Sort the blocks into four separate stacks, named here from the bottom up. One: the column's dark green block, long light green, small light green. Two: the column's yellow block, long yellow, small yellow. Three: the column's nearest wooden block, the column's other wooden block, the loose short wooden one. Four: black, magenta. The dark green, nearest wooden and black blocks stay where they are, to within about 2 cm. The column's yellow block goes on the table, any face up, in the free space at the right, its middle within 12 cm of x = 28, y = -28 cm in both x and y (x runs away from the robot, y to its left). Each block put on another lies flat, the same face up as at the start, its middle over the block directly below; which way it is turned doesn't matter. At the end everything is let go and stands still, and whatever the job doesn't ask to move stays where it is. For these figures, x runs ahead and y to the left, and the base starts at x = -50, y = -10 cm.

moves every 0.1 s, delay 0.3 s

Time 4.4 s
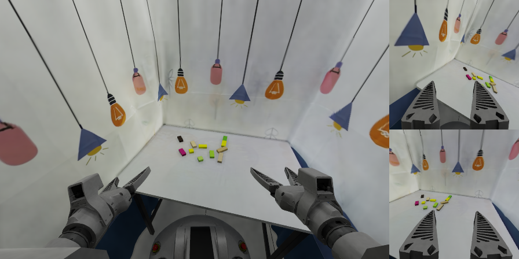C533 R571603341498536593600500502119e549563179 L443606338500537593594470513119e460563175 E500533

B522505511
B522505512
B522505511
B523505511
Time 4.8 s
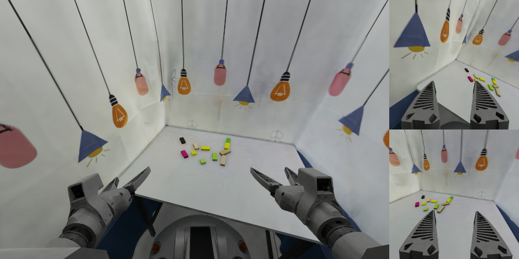C533 R569604336498536593600500502119e546563174 L441607333500537593595470512119e458563171 E500533

B523505511
B523505511
B523505511
B523504511
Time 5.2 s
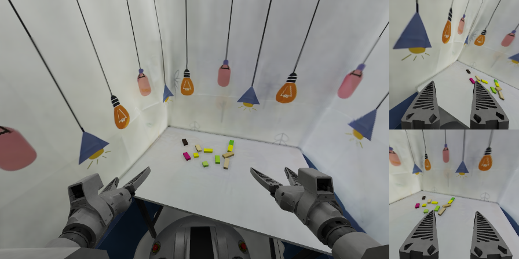C533 R570603336498536593600500502119e547563175 L442606334500537593594470512119e459563171 E500533

B523504511
B522504511
B522505512
B522505511
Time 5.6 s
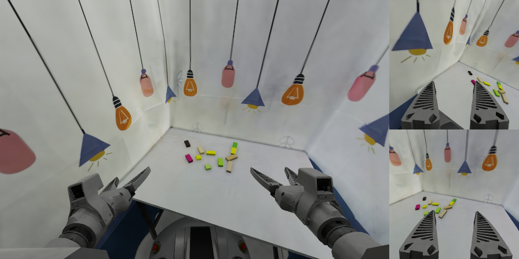C533 R565603334498536593600500502119e541562173 L437606332500537593595470512119e453562170 E500533

B523505511
B523505511
B523505511
B523505511
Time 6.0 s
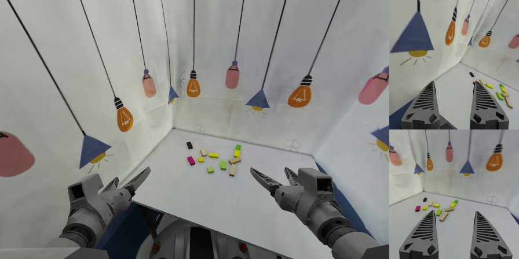C533 R569602337498536593600500502119e546562176 L441605334500537593595470512119e458562172 E500533

B523504511
B523504511
B523504511
B522504511
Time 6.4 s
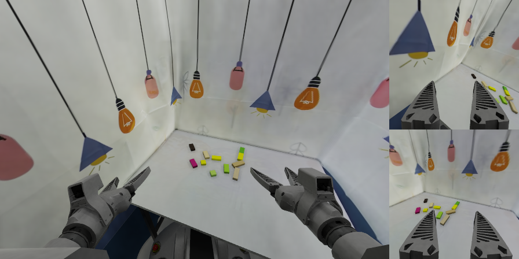C534 R572603337498536593600500502119e549562175 L444606334500537593595470512119e460562172 E500533

B522505511
B522505511
B523505511
B523505511
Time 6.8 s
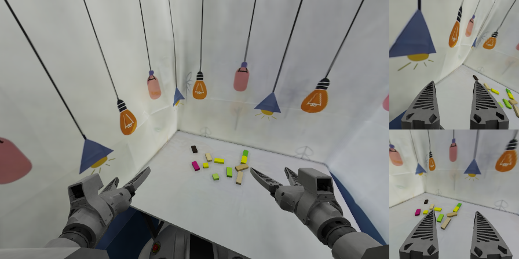C534 R567602337498536593600500502119e544561176 L439605335500537593595470512119e455561173 E500533

B523504511
B523504512
B523504512
B523504511
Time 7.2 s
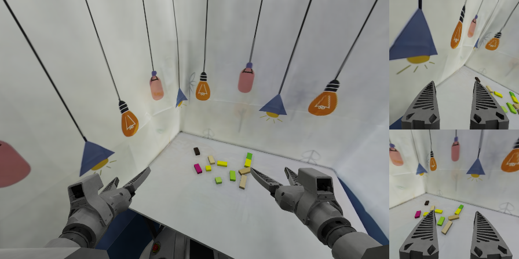C534 R570603337497536593600500503119e549562175 L442606333499537593594470514119e461562171 E500533

B523505511
B523505511
B518504508
B513503504
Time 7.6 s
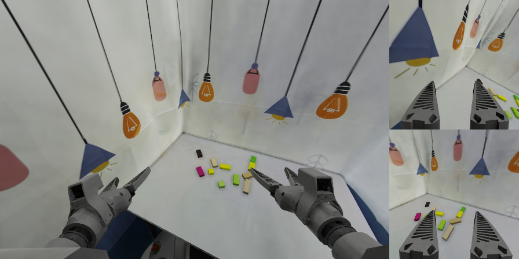C533 R569603339498536593600500502119e546563177 L441606336500537593594470512119e458563174 E500533

B508502502
hold
hold
hold
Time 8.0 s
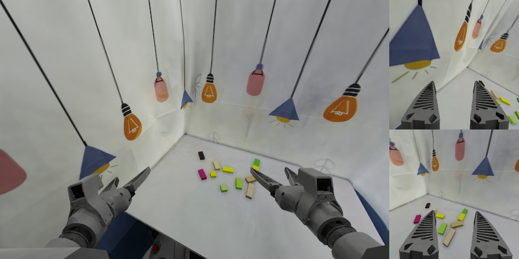C533 R569601338499536593600500501119e545561177 L441605336501537593595470512119e456561174 E500533

hold
R498503502497497498500
R496505503494493495500
R494505506493490493491
R493506507491489492491
R493507509490487491490
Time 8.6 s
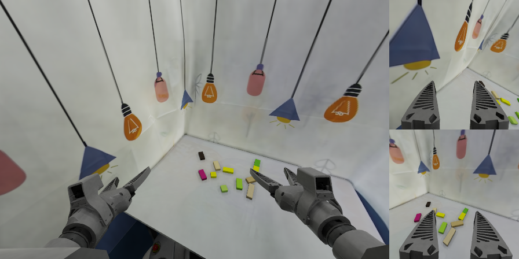C533 R569603338497539592600499504119e548565178 L441605336501537593595470512119e456561173 E500533

R492505510490486490495
R491504511491486491492
R491504512491486491494
R494506511493485491491e572510556
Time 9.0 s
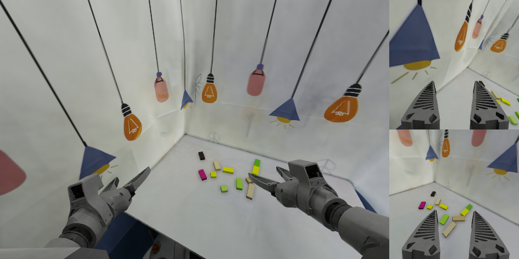C533 R566608339487553584597489521105e563580190 L441605336501537593595470512119e456561173 E500533

R498502508497491494494
R503500504497499495500
R499504504492496494500e587463555
R496508506487491491494e612440579
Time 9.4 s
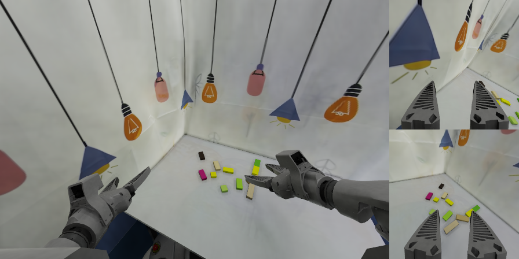C533 R562610342478564574590483541094e587591212 L441605336501537593595470512119e456561173 E500533

R499510508484487486494e618425600
R501508509482483483491e614407611
R504505511480481480494e604386617
R509503513480481479492e587367617
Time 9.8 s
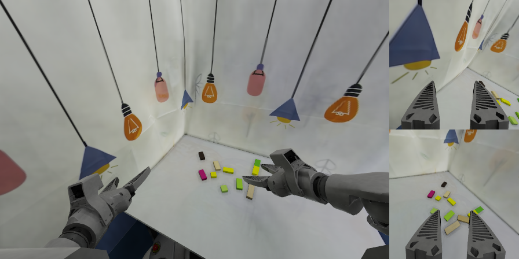C533 R559613343475567570587483547088e600587220 L441605336501537593595470512119e456561173 E500533

R514504515480482478494e564360611
R519503519482484478493e528412613
R530496528486487478500e506434602
R525495529486485479500e496437598
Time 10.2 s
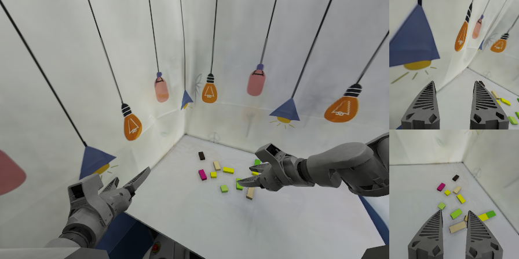C533 R550619342470581550572484568077e623569245 L441605336501537593595470512119e456561173 E500533

R521494529485483479500e489427600
R521494529483480477500e482414602
R523494531482477475500e474409605
R526494530481475472500e465405606
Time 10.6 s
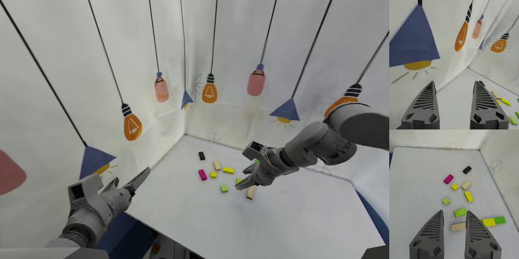C533 R548625343473590535559487580071e627554268 L441605336501537593595470512119e456561173 E500533

R532495530481473469500e456400604
R541491529485477470500e462403585
R548489531488479470500e460403575
R548488534491482472500e458409563
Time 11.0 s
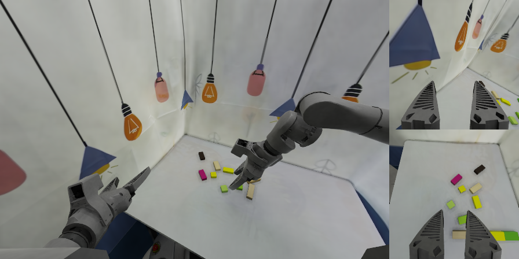C533 R541629345473594518546496589071e623548286 L441605336501537593595470512119e456561173 E500533

R541484534495487478500e466425544
R527483533501493486500e478449525
R504487524504497497500
R497501504
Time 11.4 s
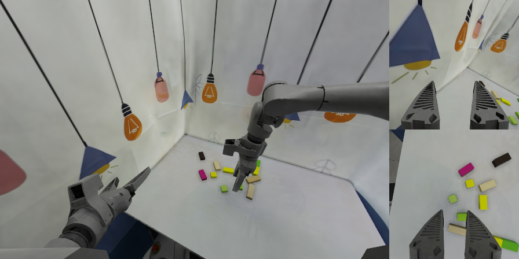C533 R547632346493600498526504596071e614531304 L441605336501537593595470512119e456561173 E500533

R500505501
R500506502e497492502
R500508500e497490502
R497500504
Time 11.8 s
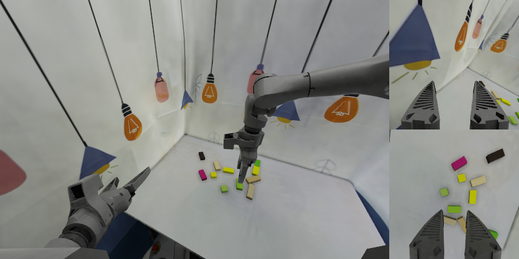C533 R551629353500600499522501598071e609520310 L441605336501537593595470512119e456561173 E500533

R498499503
hold
hold
hold
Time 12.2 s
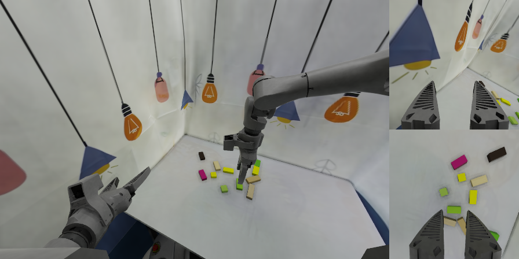C533 R551631353500600499522501598071e608518310 L441605336501537593595470512119e456561173 E500533

R502509498500501500500
R505516496
R506527493
R505533493499501500500
R503527496e499507501
R502518496e498501502
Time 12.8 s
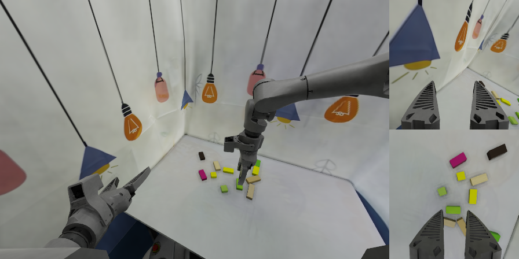C533 R552634353500600500522500597071e608520310 L441605336501537593595470512119e456561173 E500533

R498507501
R499504502
R500504500500500500470
R500503498500500500470
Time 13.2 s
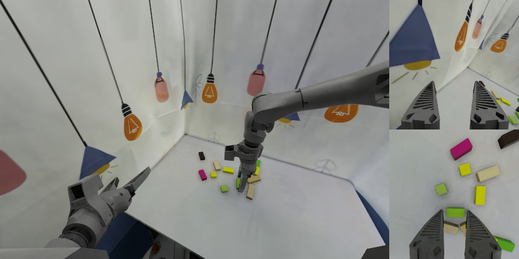C533 R553643351500600499523501597071e608523310 L441605336501537593595470512119e456561173 E500533

R500503498500500500488
R500503498500500500489
R500502497500500500489
R500502497500500500489
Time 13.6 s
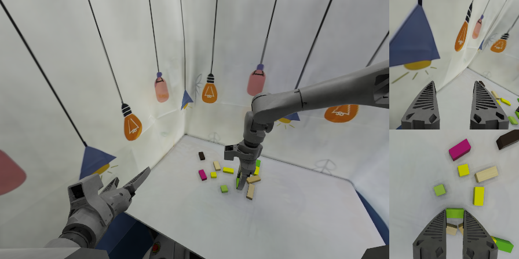C533 R553643352500600500523500597053e608523310 L441605336501537593595470512119e456561173 E500533

R500499497
R500496498
R500491498e498487501
R500486499e498483501
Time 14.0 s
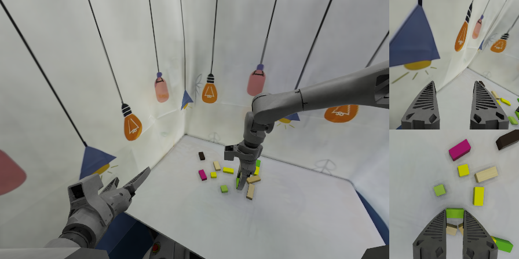C533 R553643352500600501523499597053e608522310 L441604336501537593595470512119e456561173 E500533

R503481508501494500490
R507480510500488500490
R514480517500484500490
R519481523501483501490
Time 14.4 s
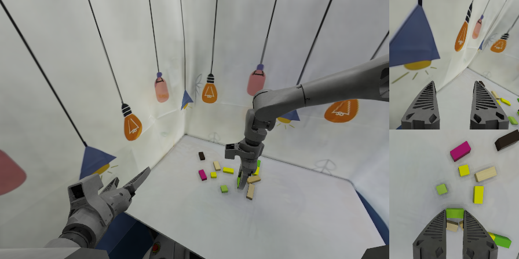C533 R554640351500600500522500597053e608518310 L441604336501537593595470512119e456561173 E500533

R514486519501489501490
R515489520501490501490
R522492523501486500490
R518493520501489500490
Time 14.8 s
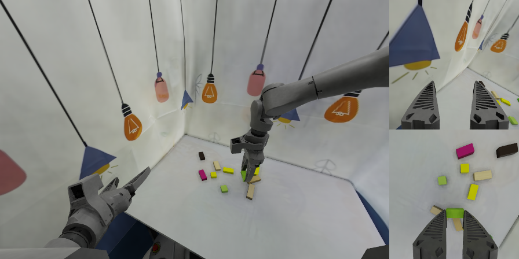C533 R560634357500600499502501600053e611511307 L441604336501537593595470512119e456561173 E500533

R518495520500489500490
R524497523500486500490
R520497518500489500490e504508497
R520499517500489500490e503510499
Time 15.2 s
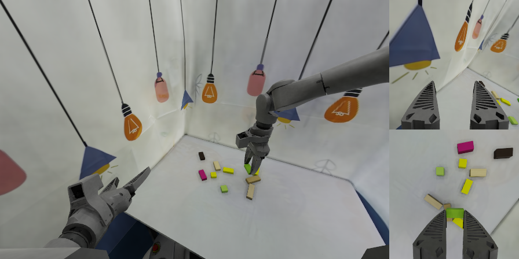C533 R567631365500600500485500599053e612508305 L441604336501537593595470512119e456561173 E500533

R523503520499486500490
R520503516499489500490
R517506513499489500490
R517506513500488500490
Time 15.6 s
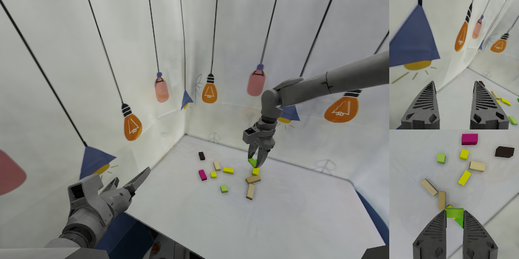C533 R576629374500600501468499595053e613510304 L441604336501537593595470512119e456561173 E500533

R515506512500489500490
R508504507499493500490
R506506505499493500490
R506507506500492500490
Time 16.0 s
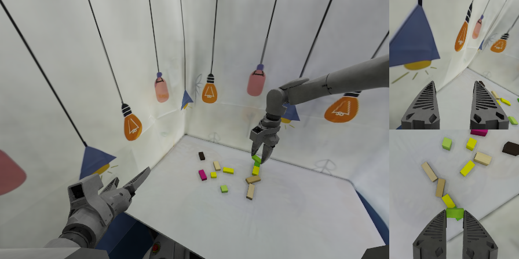C533 R584631380500600501453499588053e613514306 L441604336501537593595470512119e456561173 E500533

R506507505500492500490
R504506505500493500490
R501504503500496500490
R499505501
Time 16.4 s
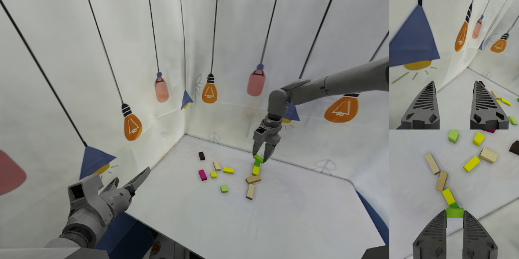C533 R587632383500600500445500583053e611517307 L441604336501537593595470512119e456561173 E500533

R499506501
R499507500e496499503
R498506500e496499503
R499504501
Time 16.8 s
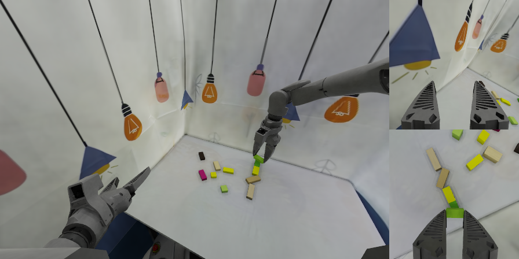C533 R588634384500600500441500581053e610518308 L441604336501537593595470512119e456561173 E500533

R499502502
R498503500
R498502499
R498502499
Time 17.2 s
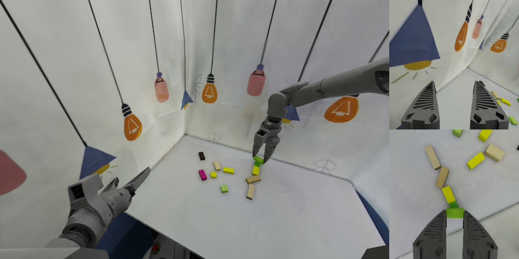C533 R588636384500600500441500581053e610518309 L441604336501537593595470512119e456561173 E500533

R498502499
R498502499
hold
hold
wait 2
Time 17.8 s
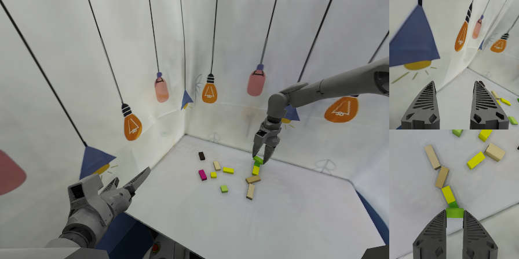C533 R588636384500600500441500580053e610518309 L441604336501537593595470512119e456561173 E500533

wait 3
R501502501
R501505501
R501507501
R501507500
R501505500
R501504500
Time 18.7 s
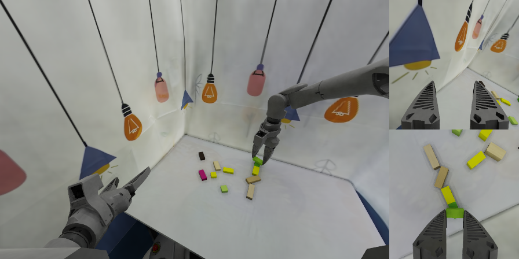C533 R588638384500600500441500581053e609519309 L441604336501537593595470512119e456561173 E500533

R501502501500500499524
R502501501500500499524
R502500500500500499516
R502500501
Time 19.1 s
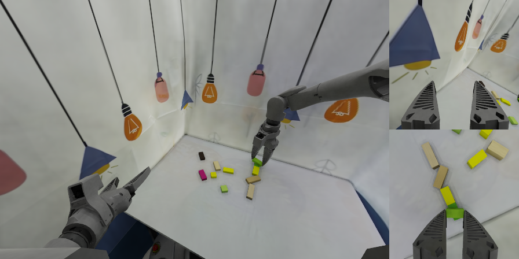C533 R587640384500600500441500581056e609520309 L441604336501537593595470512119e456561173 E500533

R502499501
R503499501
R502500500
R502496500
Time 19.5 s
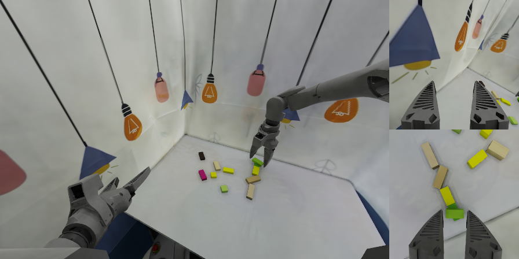C533 R587640384500600500441500581074e609520310 L441604336501537593595470512119e456561173 E500533

R501493500
R501488501
R501485500
R498484497500494501471
R496483494500489501471
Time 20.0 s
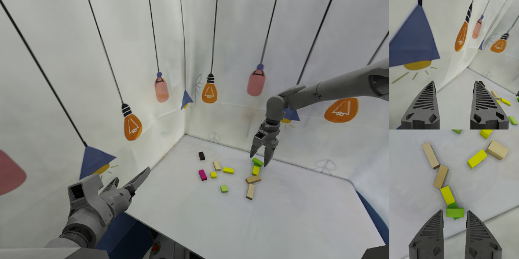C533 R588638384501600500441500581074e609519309 L441604336501537593595470512119e456561173 E500533

R492485485500486500488
R490488478500485500500
R492492486500490501500
R493497488500491501500
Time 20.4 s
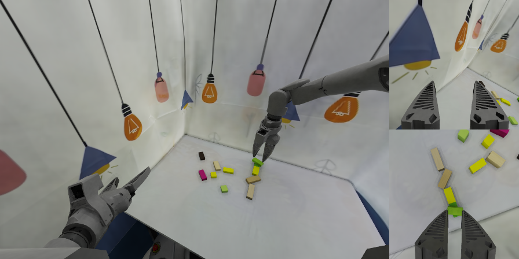C533 R586633382500600500433500574043e610516308 L441604336501537593595470512119e456561173 E500533

R493501485500489500500
R492501485500490500500
R494502489500491500500
R496505491499491500500
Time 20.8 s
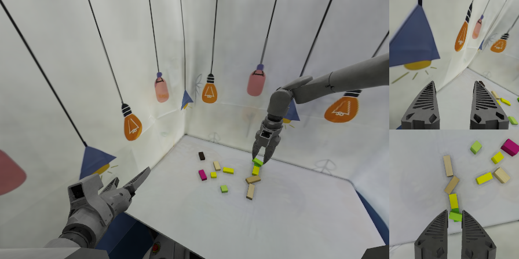C533 R583631376500600500422500562044e613513305 L441604336501537593595470512119e456561173 E500533

R497506492499492500500
R498505494499495500500
R499506494
R500508495
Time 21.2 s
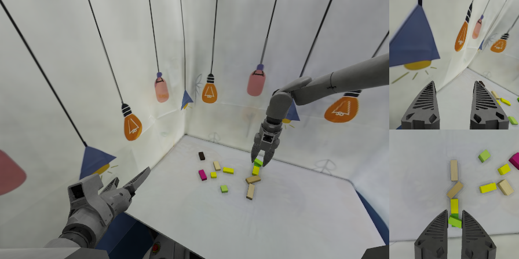C533 R581631373501600501415500552044e614512304 L441604336501537593595470512119e456561173 E500533

R501508496
R501508497
R502508497
R502506497e503506498
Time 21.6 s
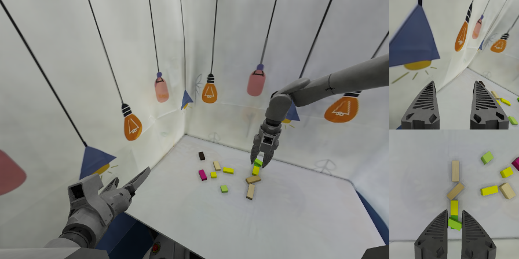C533 R580633372500600500413500549044e613512305 L441604336501537593595470512119e456561173 E500533

R502504498
R500502498
hold
hold
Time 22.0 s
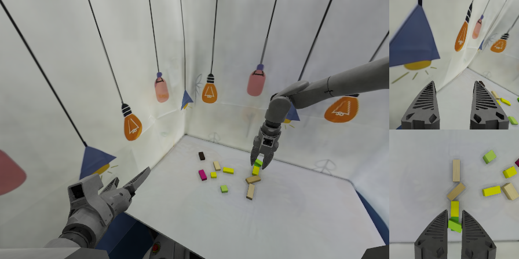C533 R580635372500600500413500549044e613513305 L441604336501537593595470512119e456561173 E500533

hold
R500506500
R500512500
R500515501
R499515501
R499513501
